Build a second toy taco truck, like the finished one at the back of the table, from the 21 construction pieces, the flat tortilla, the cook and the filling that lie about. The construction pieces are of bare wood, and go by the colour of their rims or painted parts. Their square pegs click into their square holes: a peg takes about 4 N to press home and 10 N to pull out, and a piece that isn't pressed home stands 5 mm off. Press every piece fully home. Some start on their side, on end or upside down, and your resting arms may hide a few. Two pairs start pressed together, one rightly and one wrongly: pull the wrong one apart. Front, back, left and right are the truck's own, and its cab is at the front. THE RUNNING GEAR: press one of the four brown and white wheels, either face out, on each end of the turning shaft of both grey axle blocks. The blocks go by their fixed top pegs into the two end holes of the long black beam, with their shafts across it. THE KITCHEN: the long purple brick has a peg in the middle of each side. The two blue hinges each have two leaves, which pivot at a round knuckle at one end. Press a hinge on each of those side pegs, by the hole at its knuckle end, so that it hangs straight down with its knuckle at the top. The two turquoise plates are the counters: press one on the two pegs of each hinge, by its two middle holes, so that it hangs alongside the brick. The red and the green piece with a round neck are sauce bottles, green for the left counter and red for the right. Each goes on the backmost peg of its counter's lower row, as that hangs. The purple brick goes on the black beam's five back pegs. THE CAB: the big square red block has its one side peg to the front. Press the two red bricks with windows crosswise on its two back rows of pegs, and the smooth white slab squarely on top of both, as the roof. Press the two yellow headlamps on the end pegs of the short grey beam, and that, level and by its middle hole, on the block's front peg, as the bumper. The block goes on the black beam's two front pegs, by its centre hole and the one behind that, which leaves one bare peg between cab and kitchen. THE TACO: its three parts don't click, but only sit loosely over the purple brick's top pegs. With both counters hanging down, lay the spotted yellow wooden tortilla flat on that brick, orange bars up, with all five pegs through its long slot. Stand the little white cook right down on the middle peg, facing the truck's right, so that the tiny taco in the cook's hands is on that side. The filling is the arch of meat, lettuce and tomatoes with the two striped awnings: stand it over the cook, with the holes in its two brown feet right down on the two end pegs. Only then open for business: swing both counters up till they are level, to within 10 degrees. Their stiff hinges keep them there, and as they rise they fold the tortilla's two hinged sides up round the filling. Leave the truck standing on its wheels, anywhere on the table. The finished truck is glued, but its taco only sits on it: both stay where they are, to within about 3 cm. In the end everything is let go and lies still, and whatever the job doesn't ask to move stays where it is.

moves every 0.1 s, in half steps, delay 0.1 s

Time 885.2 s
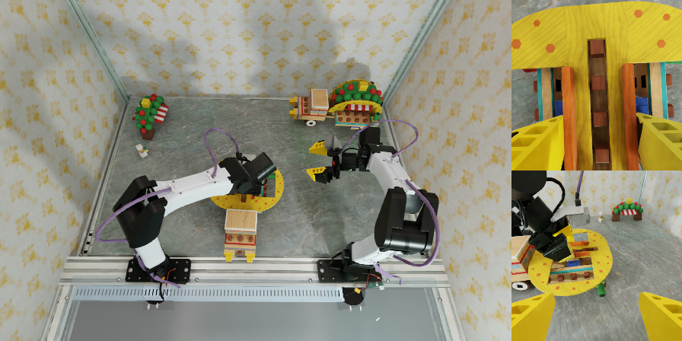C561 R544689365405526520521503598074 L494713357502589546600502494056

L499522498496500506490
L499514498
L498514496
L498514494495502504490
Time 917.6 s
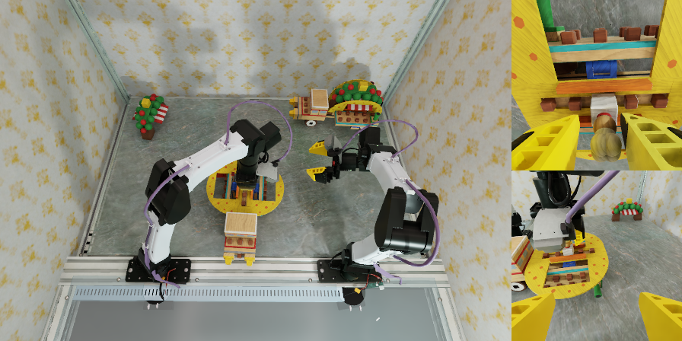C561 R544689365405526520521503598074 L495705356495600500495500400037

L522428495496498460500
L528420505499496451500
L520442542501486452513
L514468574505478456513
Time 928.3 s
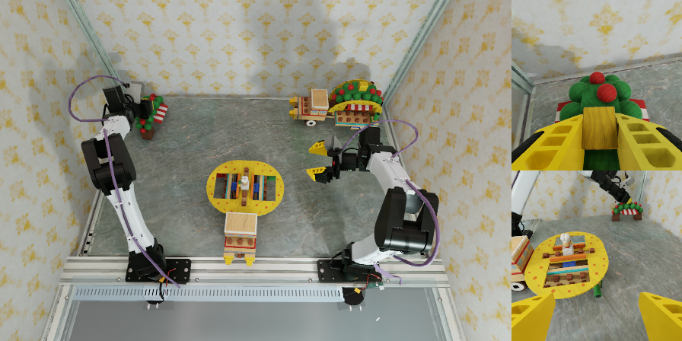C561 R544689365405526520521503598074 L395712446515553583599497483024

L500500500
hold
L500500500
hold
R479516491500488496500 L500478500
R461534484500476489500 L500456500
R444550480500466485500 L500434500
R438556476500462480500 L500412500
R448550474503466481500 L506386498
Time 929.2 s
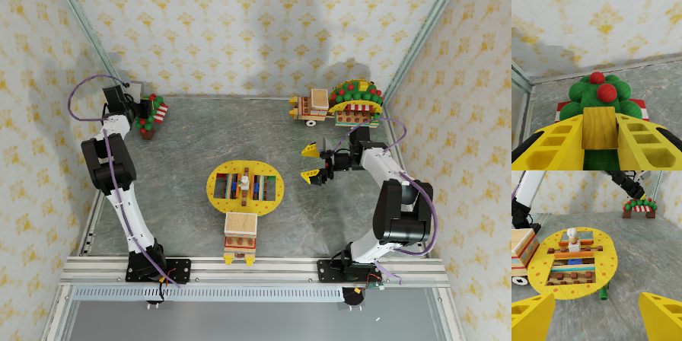C561 R538694364405529509510502600074 L395711446516555582599496484024

R457542475502470484500 L511362495507500501490
R465538478502472484500 L515336494512500503490
R478528483499480487500 L509344496518500506490
R488518488498488490500 L509352501520500507490
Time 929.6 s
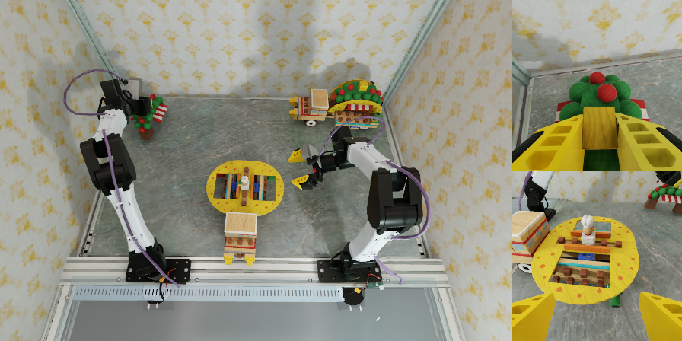C561 R530700361407535495494499600074 L395708445517561578599492485024

R498510490498494494500 L509358501523500508490
R499506492496496495500 L522336491525500509490
R499504492496496495500 L521336493528500510490
R499504492494496496500 L518336497528502510490
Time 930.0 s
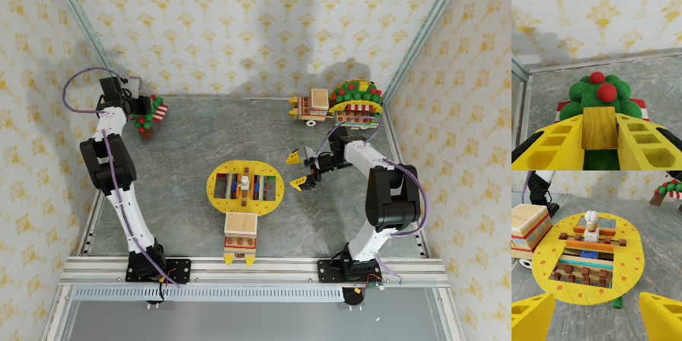C561 R530701360407537493491498600074 L396707443517563576599491486024

R497504493497498497500 L513346499530502509490
R498504494 L519340488527500508490
R498502496 L517346489525500509490
L516346491527500508490
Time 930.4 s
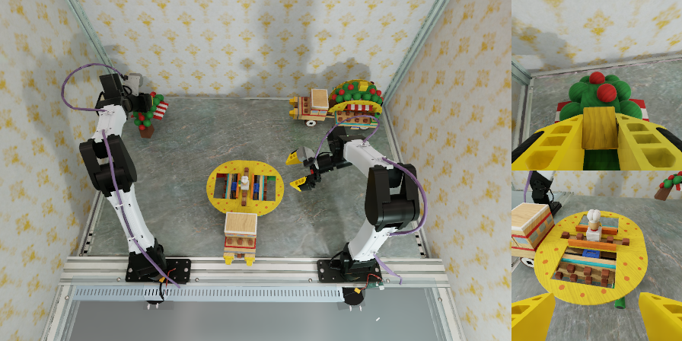C561 R529702360408538491490499599074 L398703443516563576599492485024

L513354495527502508490
L522342484527500508490
L520348485527500508490
L519348488527500508490
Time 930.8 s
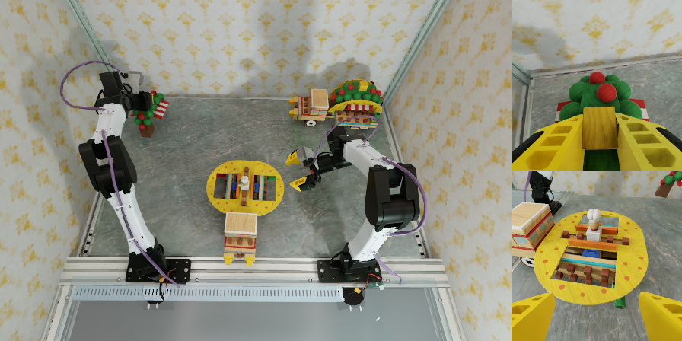C561 R529702360408538491490499599074 L400700442516563576599492486024

L514356492529502507490
L509370492525500507490
L525362476525500507490
L525362476525500507490
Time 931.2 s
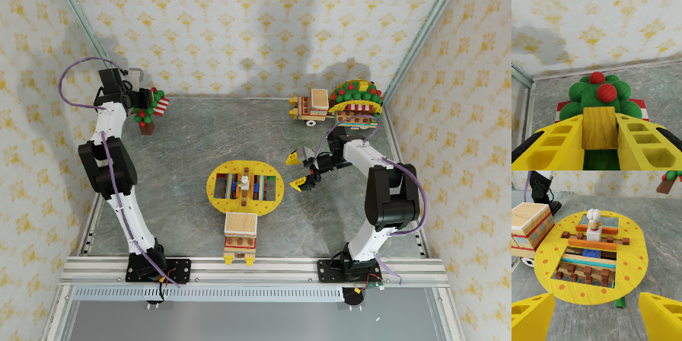C561 R529702360408538491490500600074 L401696441516562577599492486024

L525362481525500509490
L534350473527500508490
L543350458525498507490
L537360460522498506490
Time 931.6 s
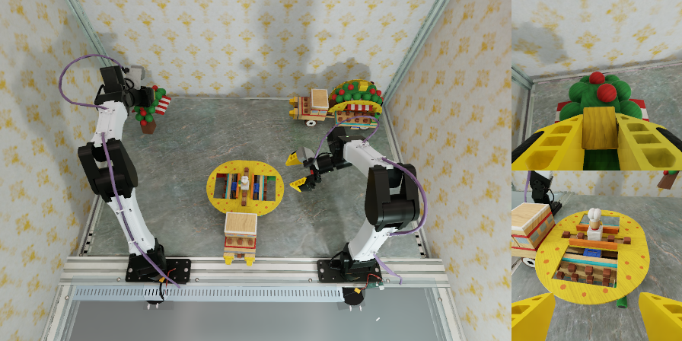C561 R529702359408538491490501600074 L405691439515561577599493486024

L528366469524500505490
L533368464525498507490
L544374449522496506490
L560368436520496507490
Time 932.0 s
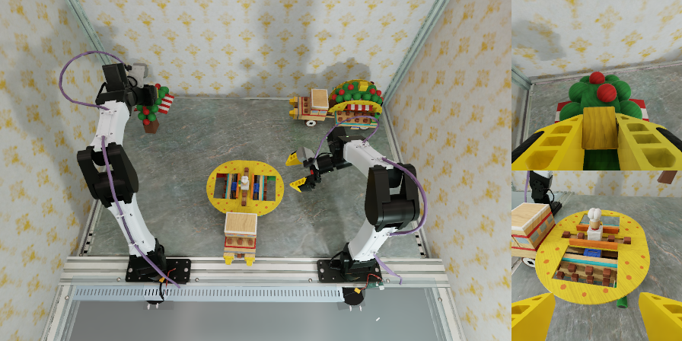C561 R529702359408538491490501600074 L409686435515561578599494486024

L551366450524500505490
L532372467526500506490
L527384460524496505490
L536394446522494506490
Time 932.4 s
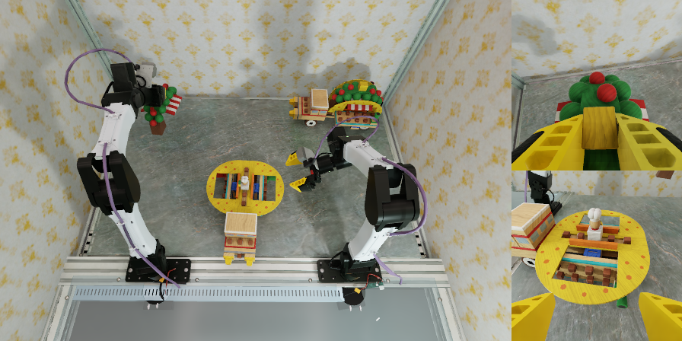C561 R529702359408538491490501600074 L418680429516561578599494484024

L552388432522494506490
L550382444524498505490
L550376444528496504490
L545384442525494502490
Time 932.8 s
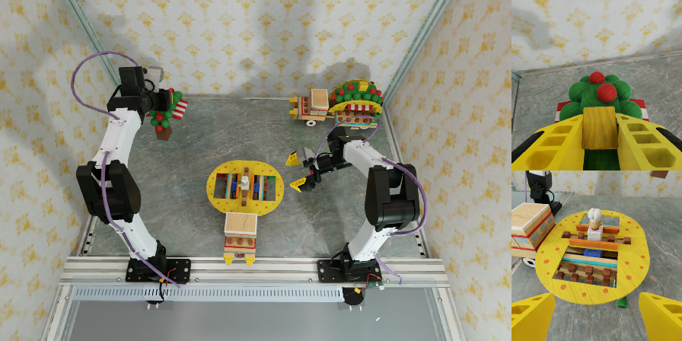C561 R529702359408538491490501600074 L427677422515562577599495484024

L551394431523492503490
L538398445523494503490
L543402443523494503490
L542404439522492501490
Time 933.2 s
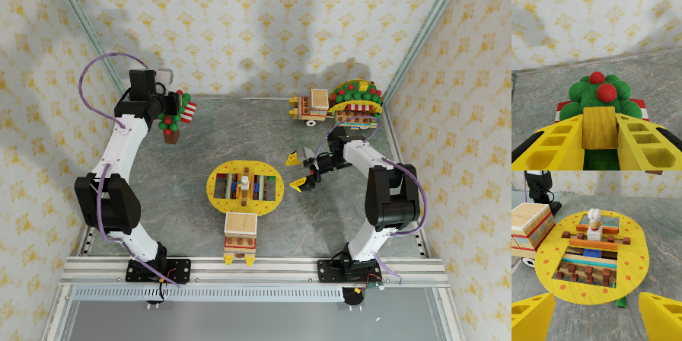C561 R529702359408538491490500600074 L436673414515561577599496484024

L547408430520490502490
L536410441522492501490
L535410439524492501490
L533414438522488501490
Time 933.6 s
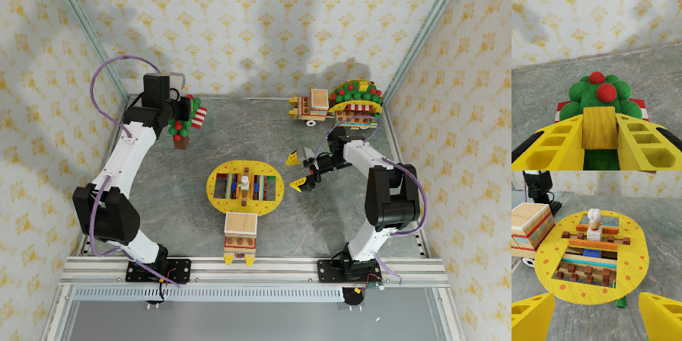C561 R529702360408538491490500600074 L446670407515562577599497483024

L538416432522488501490
L529416444522490500490
L527420441523490497490
L524424440521486498490
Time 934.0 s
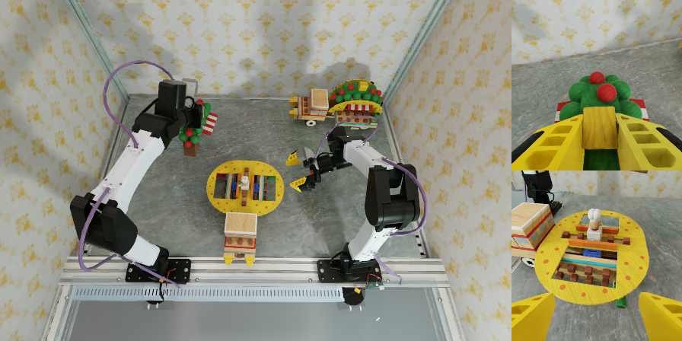C561 R529702360408538491490500600074 L455669399514562577599498483024

L531426430522484500490
L526426443521488498490
L522428443522488495490
L517430443520484496490
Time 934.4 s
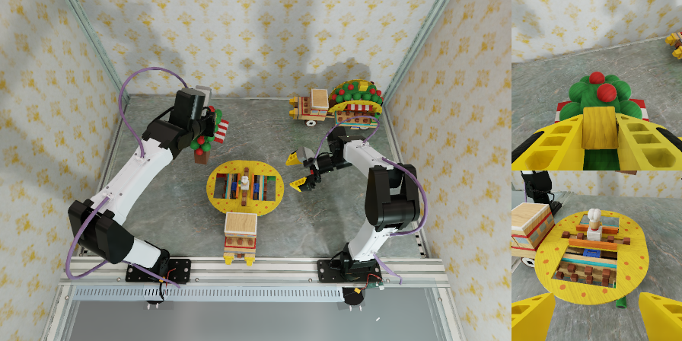C561 R529702360408538491490500600074 L465668391514561578598500482024

L524434433521482498490
L518432445520486496490
L513432444521486493490
L510434446521482493490
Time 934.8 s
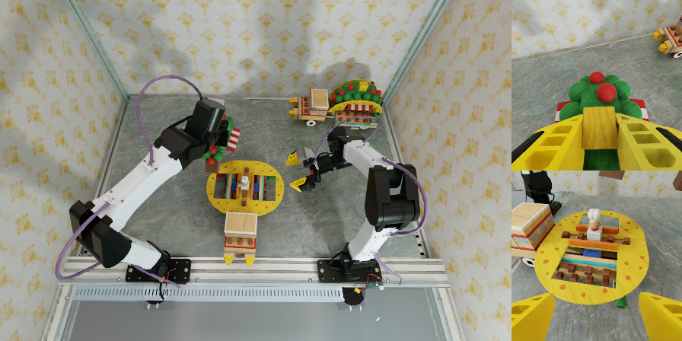C561 R529702360408538491490500600074 L475668383513562578598501482024

L517434437522480495490
L510436448519484494490
L508438451519484494490
L507440454519480494490
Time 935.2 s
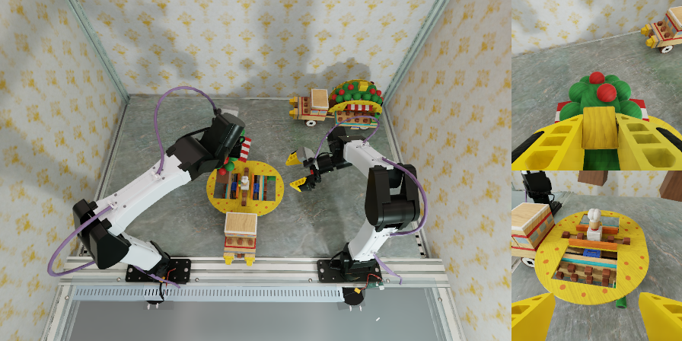C561 R529702360408538491490500600074 L483668374513561578598502482024

L519440448519480494490
L516440461519484494490
L505448476519482494490
L491454484517480495490
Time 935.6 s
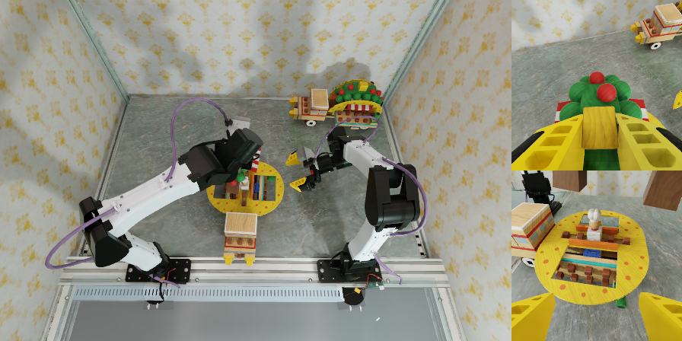C561 R529702360408538491490500600074 L491668365513560579599501483024

L491458484518480497490
L500458478518484497490
L504458479517486495490
L502458480518486497490
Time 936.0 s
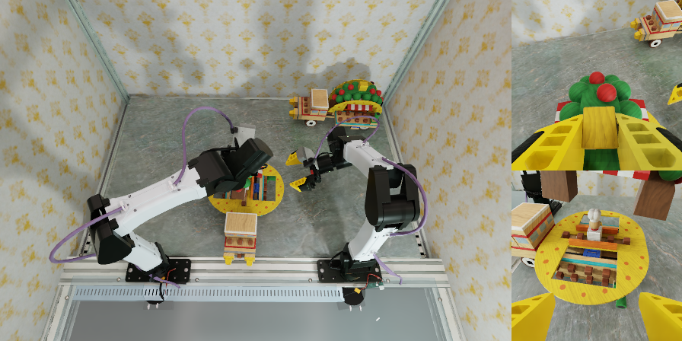C561 R529702360408538491490500600074 L494671361510560579599502486024

L492464491518484497490
L480468500518486497490
L473474507518486497490
L469484509519486499490
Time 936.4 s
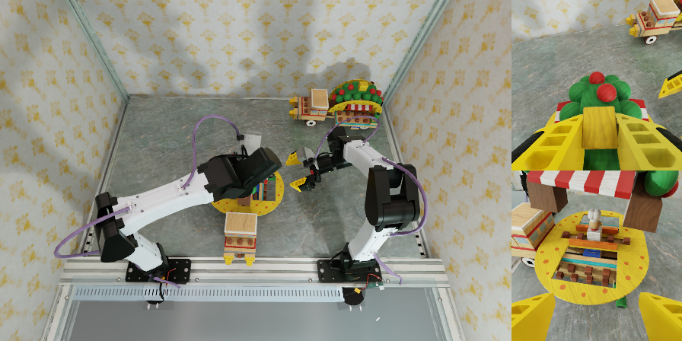C561 R529702360408538491490500600074 L498674358510561579599501487024

L473486509520488496490
L476480510521488493490
L479474511522488491490
L481468512523488488490
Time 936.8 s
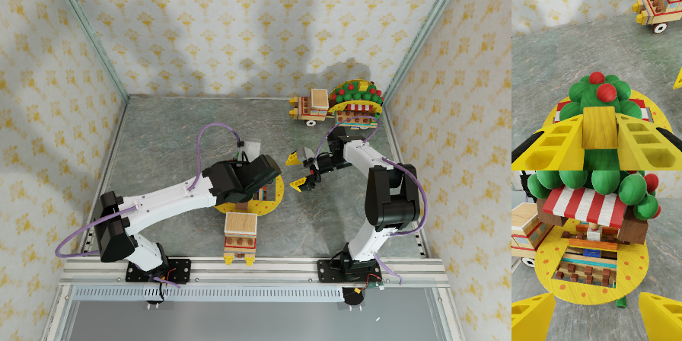C561 R529702360408538491490500600074 L496682358507562578599505487024

L481466512523490488490
L481464510523490488490
L478462509520490491490
L479458507518492492490
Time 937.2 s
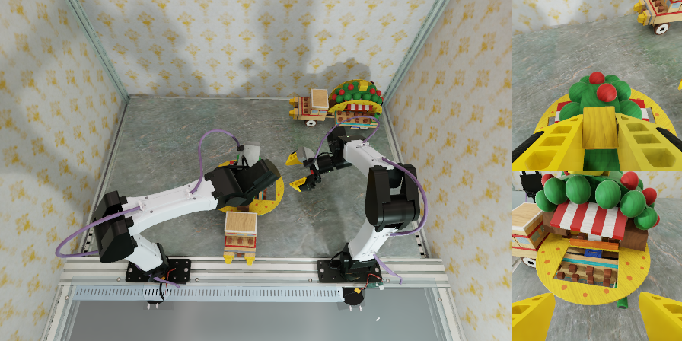C561 R529702360408538491490500600074 L496685359507560580599503489024

L480464504515494494490
L479470502515494494490
L479474502514494496490
L479480502512494497490
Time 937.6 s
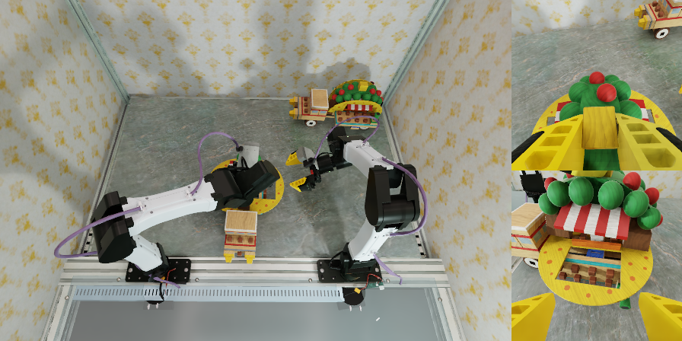C561 R529702360408538491490500600074 L496686359507558581600502490024

L480478500510496498490
L480476498508496499490
L480476498506496500490
L481476495506498500490
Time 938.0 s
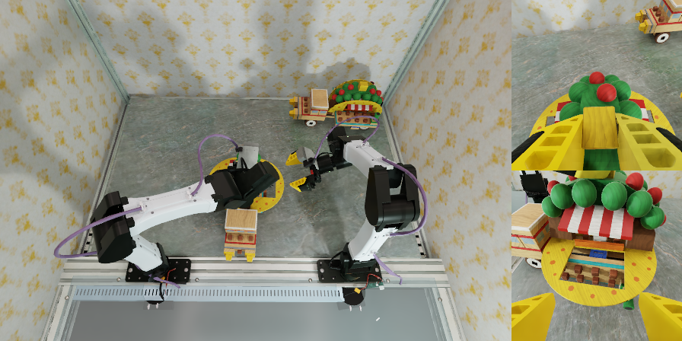C561 R529702360408538491490500600074 L496686360507556583600501491024

L481476495506498500490
L481476495506498500490
L481476497504498500490
L484476498504498500490
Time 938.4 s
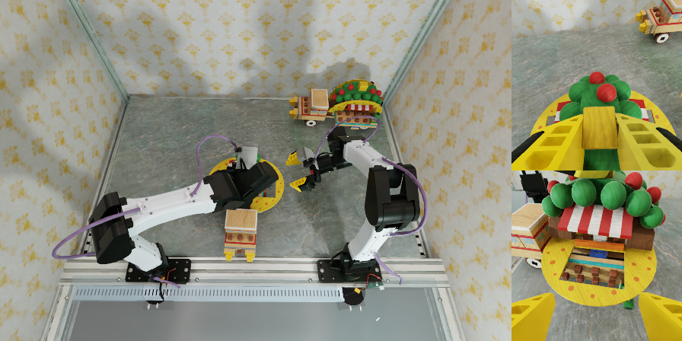C561 R529702360408538491490500600074 L496686359507555583600501491024

L489478500506498500490
L492480501506498500490
L494486502
L497492503
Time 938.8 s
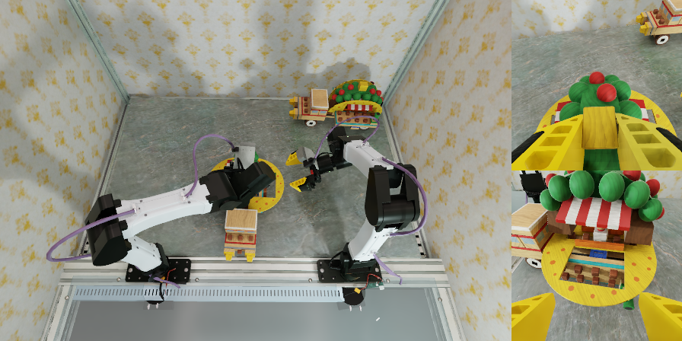C561 R529702360408538491490500600074 L494684359507555583600500491024

L497494503
L499494503
L501496502
hold
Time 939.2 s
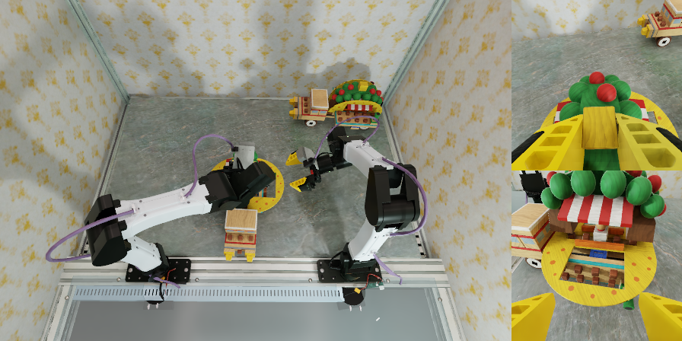C561 R529702360408538491490500600074 L494683359506554584600501492024

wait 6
L503502503500498496490
L503504503501498491490
L503508503501498491490
L503512503501498491490
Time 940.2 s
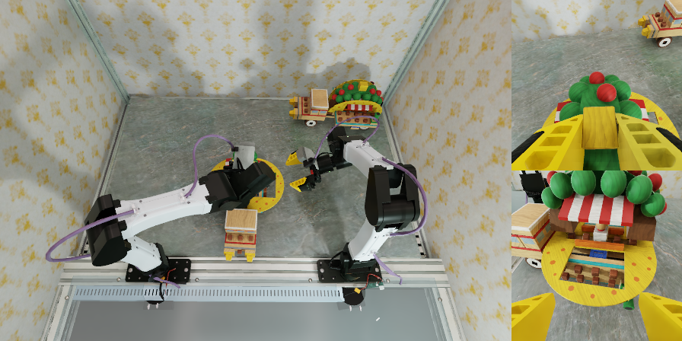C561 R529702360408538491490500600074 L494683359506553584600501492024

L502512504500498494490
L503508503500498494490
L503504503501498491490
L503504503501498491490
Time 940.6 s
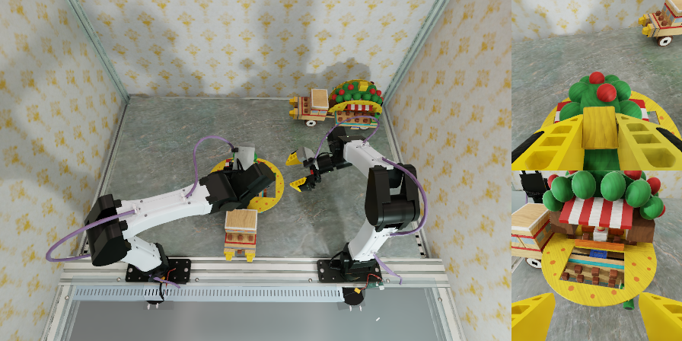C561 R529702360408538491490500600074 L494684359506554584600501492024

L503504503501498491490
L503504503500498494490
L502502504500498494490
L502502504500498494490
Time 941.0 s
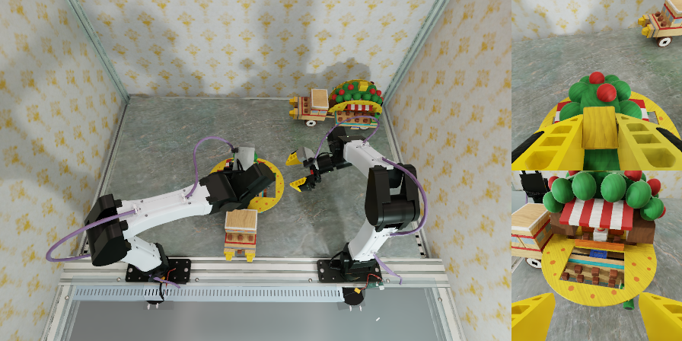C561 R529702360408538491490500600074 L494685359506553584600500492024

L503502501
hold
hold
hold
